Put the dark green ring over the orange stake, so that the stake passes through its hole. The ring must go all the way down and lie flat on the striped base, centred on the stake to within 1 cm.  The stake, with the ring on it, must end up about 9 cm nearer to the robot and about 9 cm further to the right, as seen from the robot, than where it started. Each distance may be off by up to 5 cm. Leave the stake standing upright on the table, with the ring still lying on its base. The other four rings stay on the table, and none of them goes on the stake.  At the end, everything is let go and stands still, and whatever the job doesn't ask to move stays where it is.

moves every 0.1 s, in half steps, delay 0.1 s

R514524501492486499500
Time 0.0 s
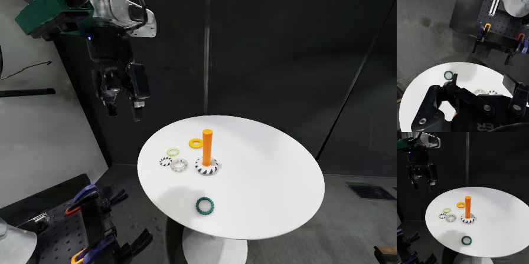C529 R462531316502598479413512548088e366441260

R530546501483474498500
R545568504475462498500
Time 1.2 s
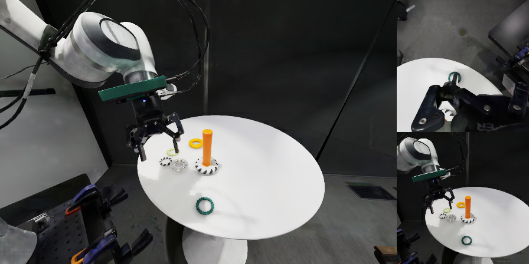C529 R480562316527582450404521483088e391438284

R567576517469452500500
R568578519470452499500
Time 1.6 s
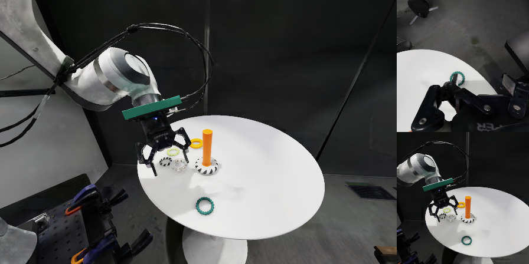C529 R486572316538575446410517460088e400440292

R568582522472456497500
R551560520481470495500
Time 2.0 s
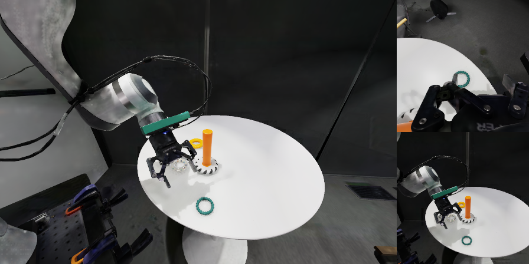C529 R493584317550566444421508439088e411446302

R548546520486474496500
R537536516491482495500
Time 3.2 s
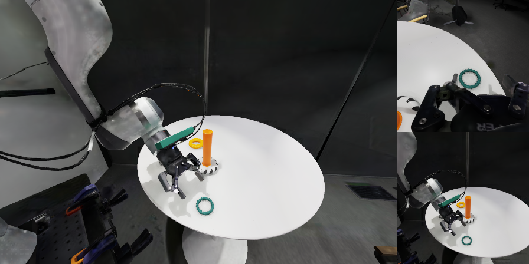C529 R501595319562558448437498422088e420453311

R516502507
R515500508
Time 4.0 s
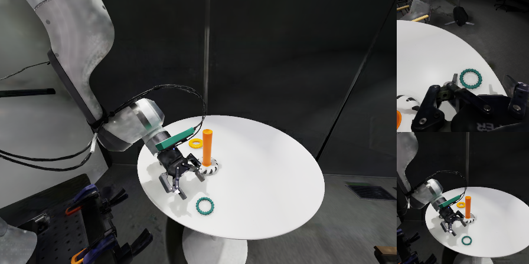C529 R502595319563558448438498422088e420454312

R512500505
R508502504
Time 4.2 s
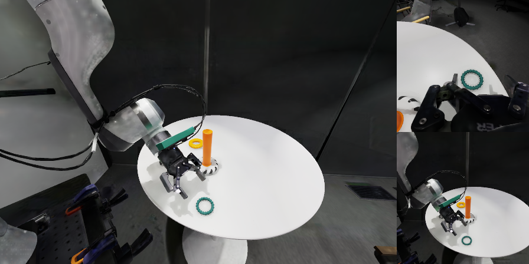C529 R502595320564557449438499421088e421454312

R504502502
hold
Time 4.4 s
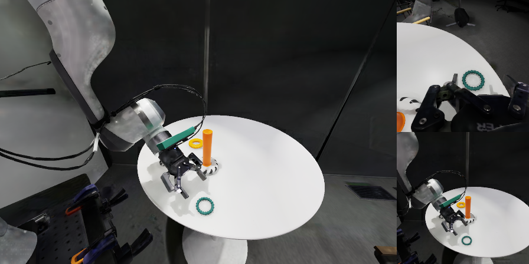C529 R503595320564557449438499421088e421454312

hold
hold
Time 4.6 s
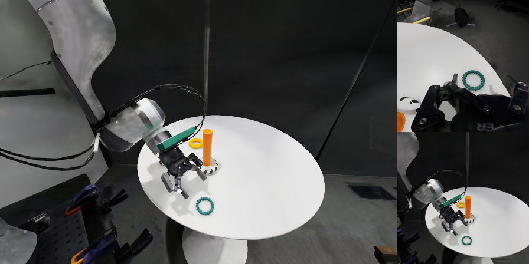C529 R503595320564557449438499421088e421454312

R515524490
R526542484
R527546483
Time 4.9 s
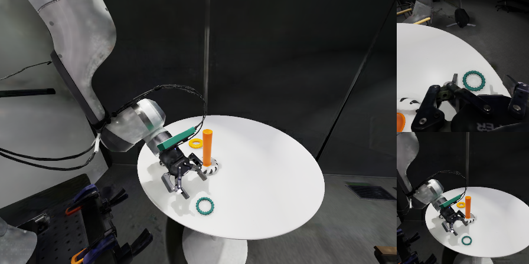C529 R504596319565557449438500421088e421455313

R526554484
R522552489
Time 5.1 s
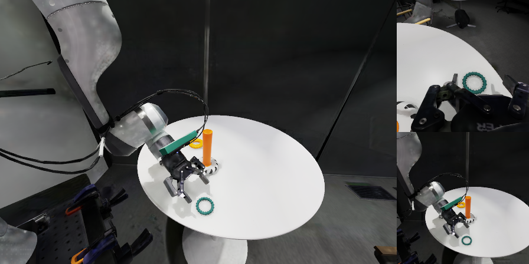C529 R506598318565556449438500421088e423457314

R521548490
R518544490
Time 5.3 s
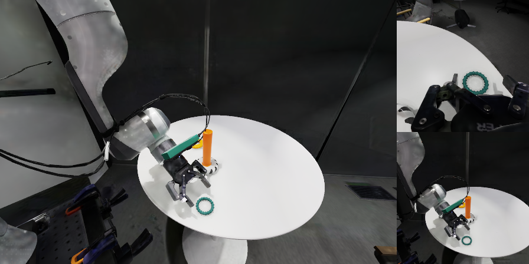C529 R508603317565556449438499421088e426460316

R515536493
R510532494
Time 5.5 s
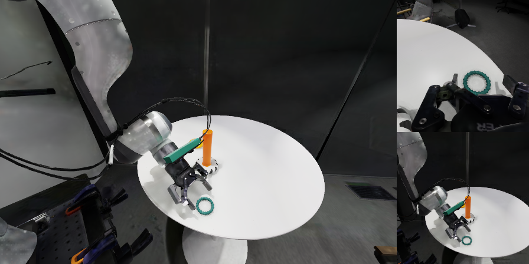C529 R509605316565555449438499421088e428462317

R507528496
R507526496
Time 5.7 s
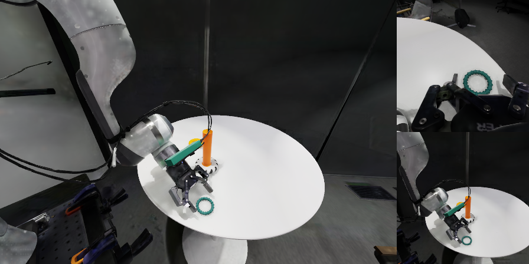C529 R509606316565555448438499421088e429463318

R506526498
R506524498
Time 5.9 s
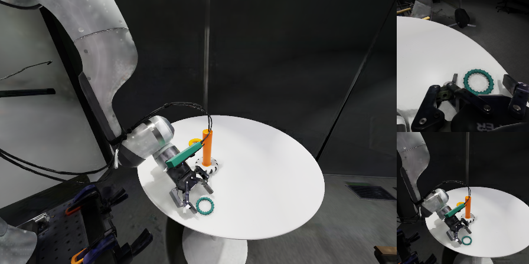C529 R509608316565555449439499421088e430464318

R505520496
R503514497
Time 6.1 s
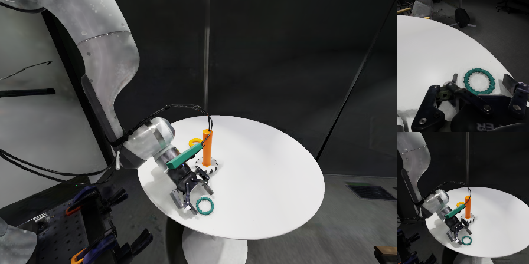C529 R510609316565555449439499421088e430465319

R503510497505502503500
R502506499505502503500
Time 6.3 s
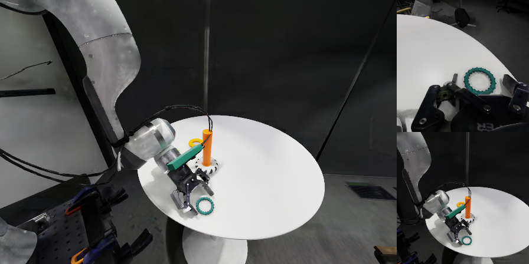C529 R510610315565555448438499421088e431466319

R502504499
R500504497
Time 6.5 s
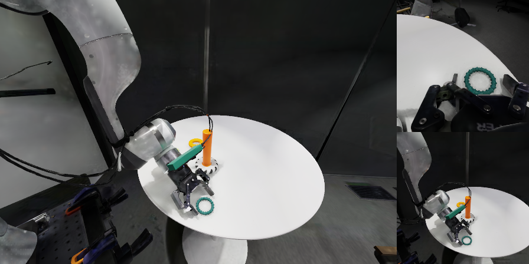C529 R510610315565556449438500421088e431466319

R500504497
R499504498
R499504498
R499504498
R499504498
R499504498
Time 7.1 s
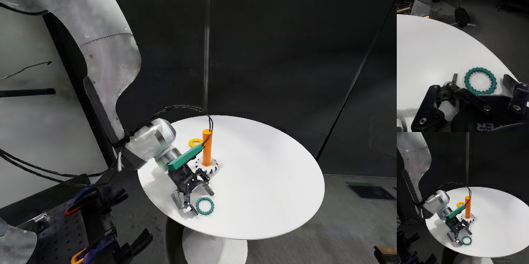C529 R510610316565556449438500421088e431466319

R500504497
hold
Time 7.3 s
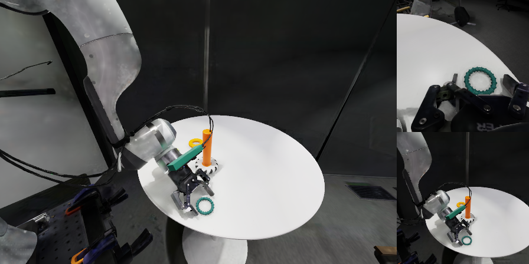C529 R510610315565557449438500422088e431466319

hold
R498498504
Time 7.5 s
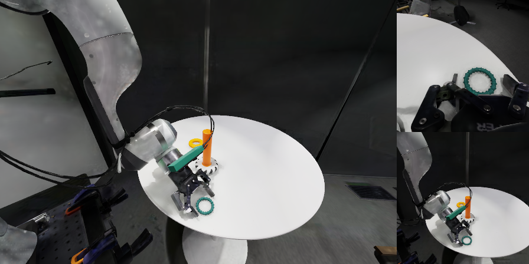C529 R510611315564557449438500422088e431466318

R497498505
R498498504
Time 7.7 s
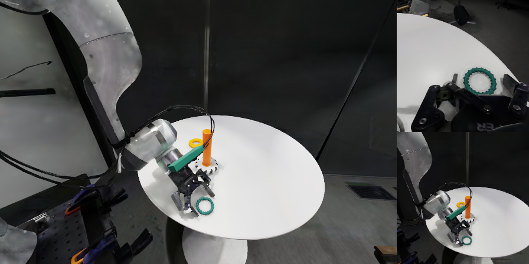C529 R510611315564557449438500422088e431466318

hold
hold
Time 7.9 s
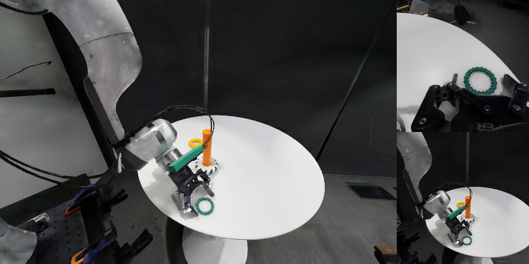C529 R510611315564557449438500422088e431466318

hold
hold
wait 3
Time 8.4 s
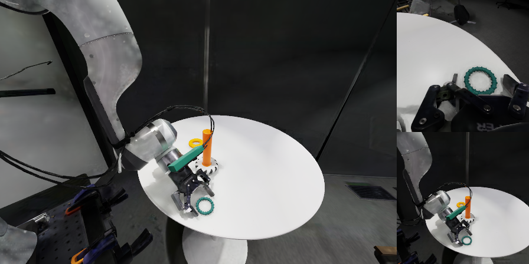C529 R510611315564558449438500422088e432466318

R499498498498500501460
R499498498498500501460
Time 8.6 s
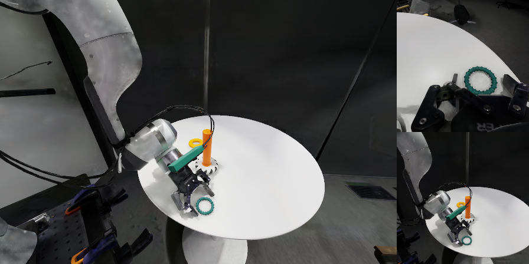C529 R510611315564558449438500422087e432466318

R499498498498500501460
R499500498498500501460
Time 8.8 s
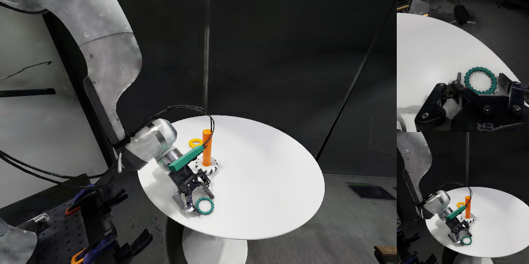C529 R511610315564557449438501422065e431466318

R496488498498500501460
R496470498498500501460
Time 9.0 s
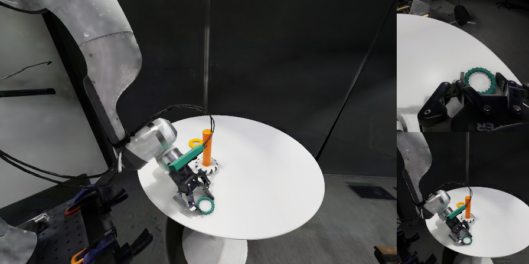C529 R511610315564557449438501422064e431465318

R497430505498500501460
R495394509
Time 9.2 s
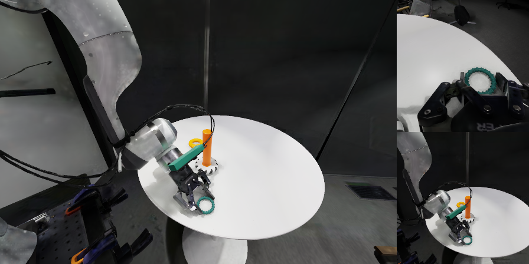C529 R511609316565557449438501422064e431465317

R492356515
R484334516
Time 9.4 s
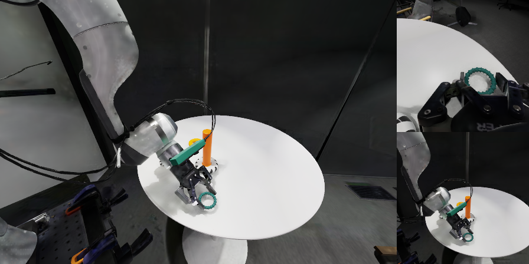C529 R513604318565557450438502421064e429462315

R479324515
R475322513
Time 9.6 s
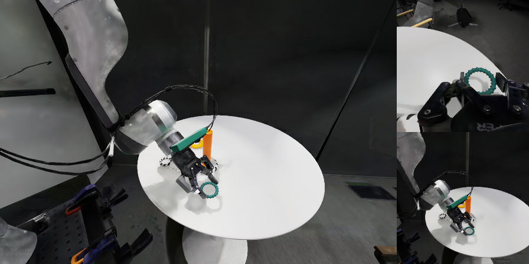C529 R514589321565557451439502421063e422454310

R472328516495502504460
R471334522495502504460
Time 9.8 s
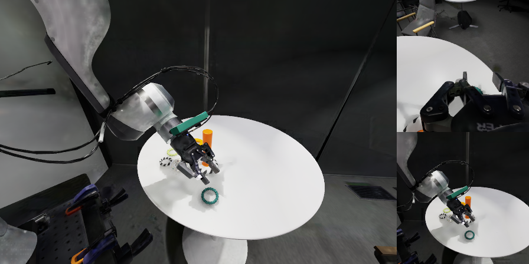C529 R515577324566557451439503421046e416449305

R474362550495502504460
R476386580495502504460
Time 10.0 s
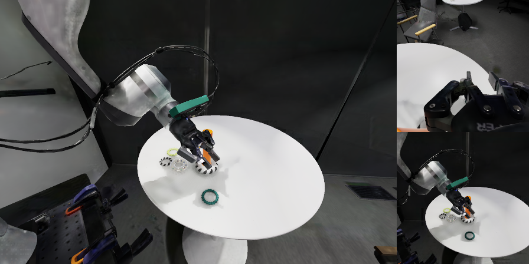C529 R514565326566557451439503421030e410445301

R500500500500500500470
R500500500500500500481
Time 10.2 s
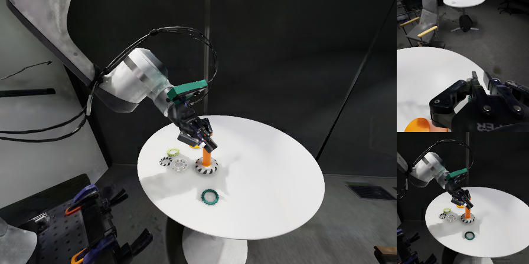C529 R514559331566557452439504421014e407443299

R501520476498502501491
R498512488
